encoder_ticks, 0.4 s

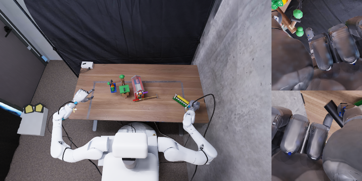R joints -101 -70 10 -116 -35 -49 10, 422 -584 79, 8 -38 -92, -72 62 -31, 13, tips -53 -151 231, -51 -173 232, -28 -145 135, -6 -146 132, 13 -153 122. L joints 91 66 -32 -87 51 -49 40, 461 385 298, 64 -31 -71, 67 -24 70, 50, tips -75 137 219, -75 198 220, -37 152 123, -16 154 122, 3 162 113. Camera -103 -32 1455, 46 2 -89, 1 -100 -2
900,1251,2163,723,1651,1488,2162,13,-53,-151,231,-51,-173,232,-28,-145,135,-6,-146,132,13,-153,122,3078,2796,1679,1056,2630,1486,2505,50,-75,137,219,-75,198,220,-37,152,123,-16,154,122,3,162,113

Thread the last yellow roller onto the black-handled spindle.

950,1274,2109,743,1618,1491,2171,0,-53,-151,231,-51,-173,231,-28,-145,135,-6,-146,132,13,-153,122,3078,2796,1679,1056,2630,1486,2505,52,-75,137,219,-75,198,220,-37,152,123,-16,154,121,3,162,113
